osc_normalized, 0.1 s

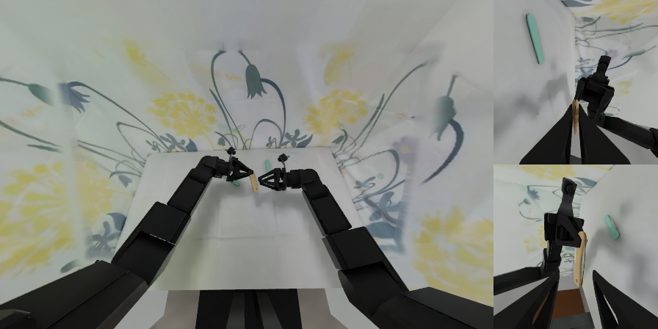R 433 -40 140, 2 98 -20, 14 -21 -97, 51. L 474 5 129, -4 -97 -25, 3 -25 97, 8. Base. Camera 223 23 641, 49 -1 -87, 0 -100 1

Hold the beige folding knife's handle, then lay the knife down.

[-0.005, -0.001, -0.034, -0.003, 0.030, 0.038, -0.05, -0.003, 0.020, -0.028, -0.022, 0.008, 0.004, 1.00, 0.000, 0.000, 0.000]
